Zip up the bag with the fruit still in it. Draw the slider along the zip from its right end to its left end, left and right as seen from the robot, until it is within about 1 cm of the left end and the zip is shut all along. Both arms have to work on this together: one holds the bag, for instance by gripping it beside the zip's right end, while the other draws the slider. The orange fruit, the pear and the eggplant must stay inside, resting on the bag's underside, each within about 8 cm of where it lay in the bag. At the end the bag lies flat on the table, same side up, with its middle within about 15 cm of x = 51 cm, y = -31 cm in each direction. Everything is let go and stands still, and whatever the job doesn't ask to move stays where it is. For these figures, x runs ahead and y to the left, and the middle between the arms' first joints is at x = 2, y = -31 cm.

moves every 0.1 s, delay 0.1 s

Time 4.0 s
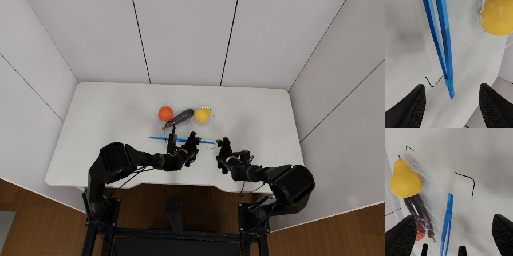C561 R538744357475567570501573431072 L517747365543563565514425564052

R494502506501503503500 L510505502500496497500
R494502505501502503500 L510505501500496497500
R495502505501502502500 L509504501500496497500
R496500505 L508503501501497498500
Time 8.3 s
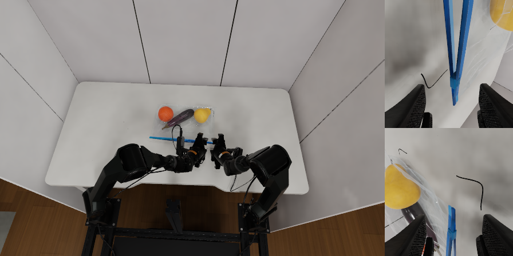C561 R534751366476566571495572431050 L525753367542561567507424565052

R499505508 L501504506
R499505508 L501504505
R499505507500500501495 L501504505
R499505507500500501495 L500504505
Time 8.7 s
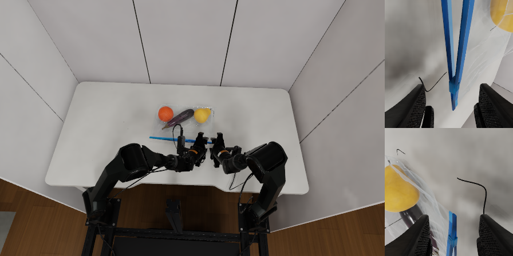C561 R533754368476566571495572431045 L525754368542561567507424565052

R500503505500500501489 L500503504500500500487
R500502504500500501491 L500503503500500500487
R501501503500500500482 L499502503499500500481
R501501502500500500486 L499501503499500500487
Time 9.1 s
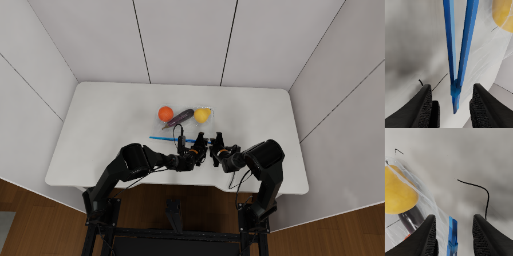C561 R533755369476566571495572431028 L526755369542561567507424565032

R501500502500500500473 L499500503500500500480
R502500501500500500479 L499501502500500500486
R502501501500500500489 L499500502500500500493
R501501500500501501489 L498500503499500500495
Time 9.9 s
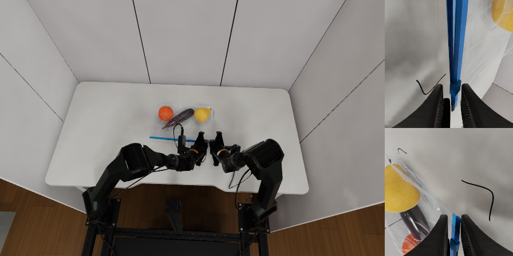C561 R533754370476565572495574432012 L526754370542560568506424564017

R501502499 L498502501
R501502499 L498502501
R501502499 L499502501
R501502498 L499502500
R501502498
R501502498 L499502499
R501502498 L500502499
R501502498 L500502499
R501502498 L499502499
R501502498 L499502499
R501502498 L499502499
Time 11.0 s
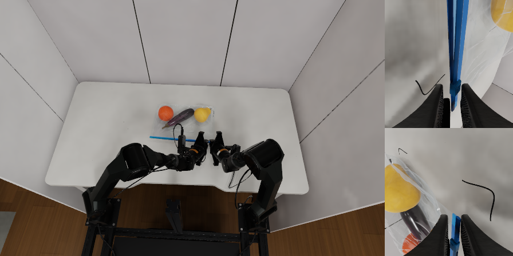C561 R533754370476565572495574432012 L526754370542560568506424564017

R501502498 L499502499
R501502498 L499502499
R501502498 L499502499
R501502499 L500502499
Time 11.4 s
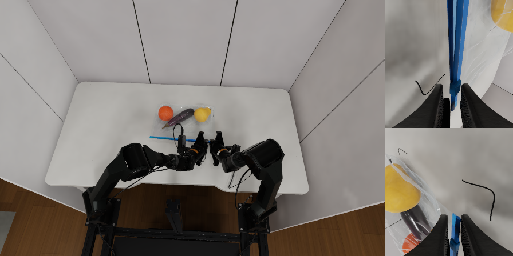C561 R533754370475565572495573432012 L526754370542560568506424564017

L500502499
L499502499
L499502499
L500502499
L494502499
L487502499
L474503500
L462503500
L454503501
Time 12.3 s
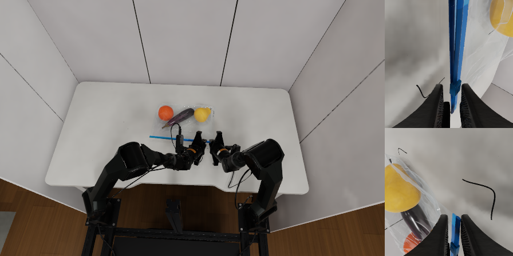C561 R533754371475565572494573432012 L519754370543560567506424565017

L451503501
L455503501
L455502501
L453502501
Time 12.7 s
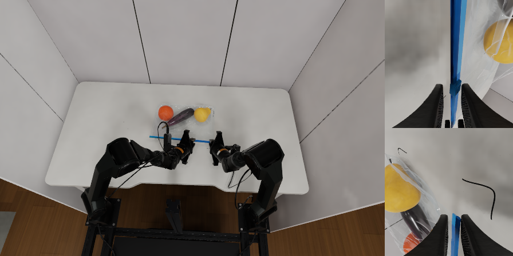C561 R532754371475565572494573432012 L507754371543560567506424565017

L455502500
L454502501
L453502501
L455502501
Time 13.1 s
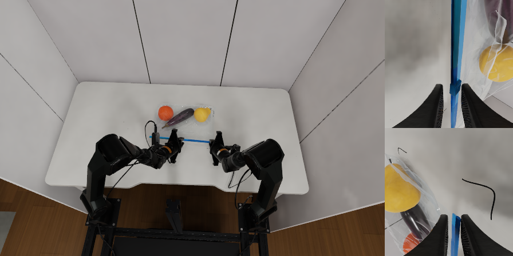C561 R532754371475565572494573432012 L492754373543561567506424565017

L455502501
L453502501
L455502501
L454502501
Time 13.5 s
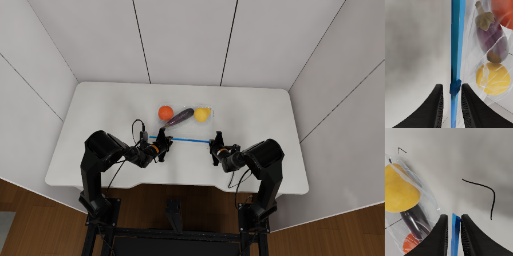C561 R533754371475565572494573432012 L478754374544560567506424565017

L454501500
L466501499
L470501499
L471501499
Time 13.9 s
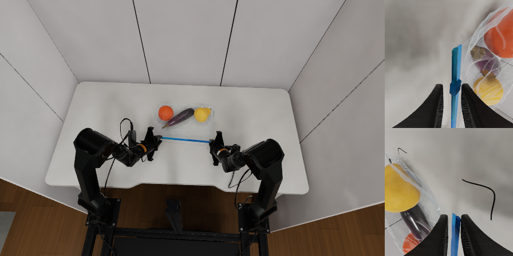C561 R533754371475565572495573432012 L468754375544560567506424565017

L472501499
L475501499
L481500499
L485500499
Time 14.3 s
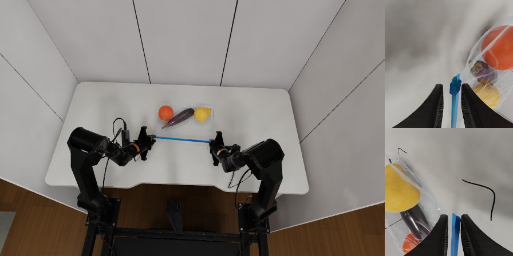C561 R533754371475565572495573432012 L462754375545560566506424565017

L486501498
L486502498
R501499498500500500531 L486501498499497502534
R502499498500500500531 L486501498499497502534
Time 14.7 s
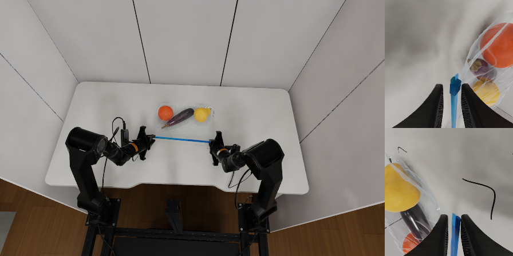C561 R533755370475566571495572431019 L461754375545560566506424565029

R502494494500500500523 L488496494500498502521
R499484496504499501505 L491490491
R499476492505498500500 L490484486502502503500
R499471489505497500500 L489481482503503505500
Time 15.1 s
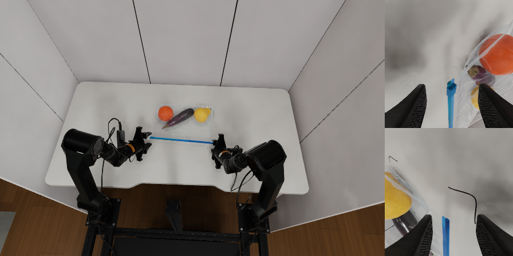C561 R537754365478569569495570429042 L456751373543561567507424565050

R498468487506495499500 L489480481503505506500
R498468487506494498500 L489480481504506507500
R497472490506495498500 L491483484504506507500
R497475493505495498500 L493486487503505506500
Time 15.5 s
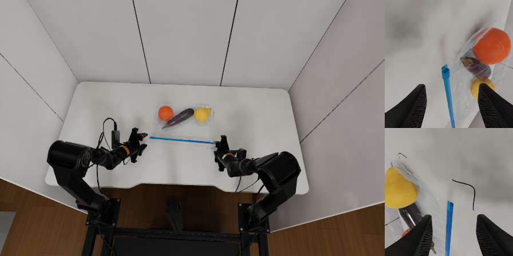C561 R538747361478568570500571430042 L453745368543560567514422561050

R495482498505496500500 L496492491502503504500
R494486502505497501500 L498496495
R493489504505498501500 L499499497
R492488505505498501500 L499499498
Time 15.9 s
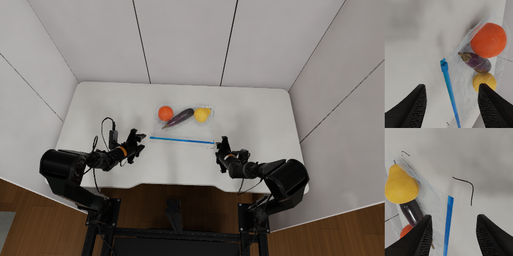C561 R539746359478569569502571430042 L453743366543561567518422559050

R492488505505498502500 L499499498
R492488505505498502500 L499499498
R492488506505498502500 L499499498
R492488506505498502500 L499499498
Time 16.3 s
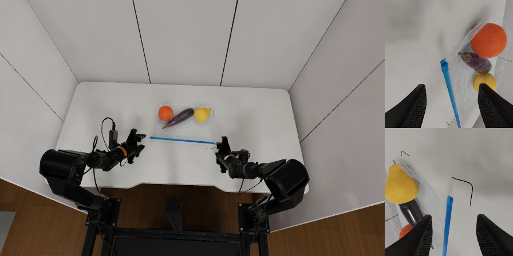C561 R539746359478569569502571430042 L453743366543561567518422559050

R492488505505498502500 L499499498
R492488506505498502500 L499499498
R492488506505498502500 L499499498
R492488506505498502500
R492488506505498502500
R492487506506498502500
R493489506505498502500
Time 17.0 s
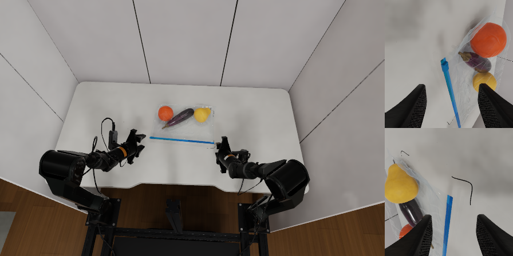C561 R538745359478569569502571430042 L452743366543561567518422559050

R493490506505498502500
R494490506505499502500
R494490506505499501500
R495490506505499501500
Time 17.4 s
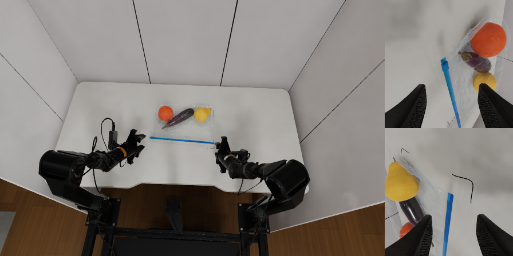C561 R538745358477569569502571430042 L452743366543561567518422559050

R495490506505499501500
R495490507505499502500
R495490507505500502500
R495490506505500502500
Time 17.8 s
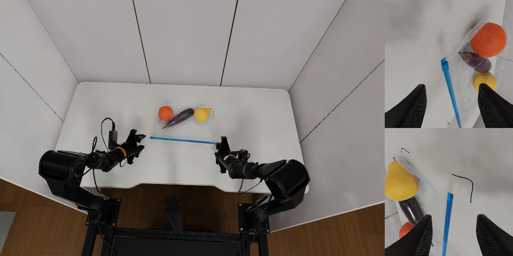C561 R538745358477569569502571430042 L452743366543561567519422559050

R495490506505499501500
R496490506505499501500
R496490507505499501500
R496490507504500501500
R496490506504500501500
R495490506504499501500
